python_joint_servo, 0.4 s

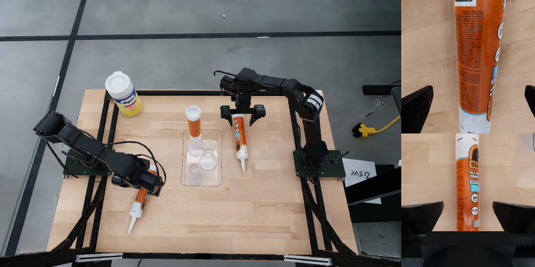R joints -37 119 92 -78 -18 49, 159 -165 77, -40 -1 -92, -3 100 0, 79. L joints -24 85 53 -57 7 -100, -125 253 79, -13 4 -99, -26 -97 0, 79. Camera -290 1 1029, 39 1 -92, 0 -100 -1
right.servo_j([-0.640, 2.083, 1.610, -1.356, -0.307, 0.852])
right.gripper.move(0.079)
left.servo_j([-0.420, 1.490, 0.929, -0.994, 0.115, -1.751])
left.gripper.move(0.079)

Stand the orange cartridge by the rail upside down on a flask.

right.servo_j([-0.621, 2.098, 1.470, -1.195, -0.313, 0.872])
right.gripper.move(0.080)
left.servo_j([-0.420, 1.490, 0.930, -0.994, 0.116, -1.751])
left.gripper.move(0.080)
